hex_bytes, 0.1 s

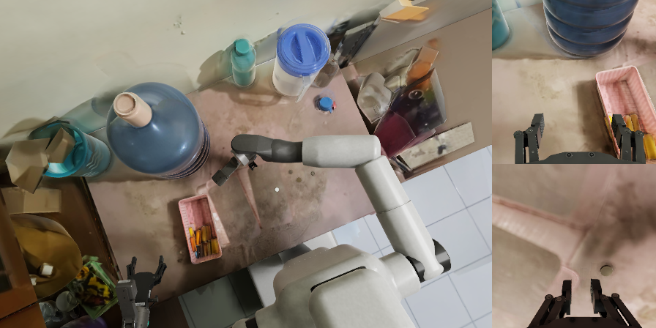R -7 1183 141, -1 100 -1, -69 0 72, 21. L -296 971 -177, -4 59 81, 100 1 4, 72. Camera 1226, -1 99 11, 100 1 0

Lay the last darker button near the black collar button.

802868809800800800B69800800800800800800000
